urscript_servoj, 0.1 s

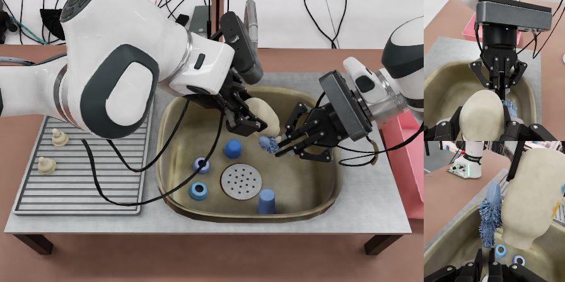R joints 41 -5 -12 -136 69 124 -137, 382 -124 280, -17 79 -58, 89 38 26, 12. L joints -17 5 -38 -115 -28 154 45, 396 -66 376, 14 -64 -75, -98 -22 0, 55. Camera -1 7 873, 56 1 -83, 2 -100 0
servoj([0.7113, -0.0820, -0.2076, -2.3680, 1.1993, 2.1683, -2.3962]) # right
rq_move(219) # right
servoj([-0.3051, 0.0891, -0.6670, -2.0082, -0.4962, 2.6804, 0.7812]) # left
rq_move(98) # left

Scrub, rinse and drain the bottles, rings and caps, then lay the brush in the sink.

servoj([0.7118, -0.1244, -0.1928, -2.3666, 1.2102, 2.1703, -2.3657]) # right
rq_move(255) # right
rq_move(211) # left
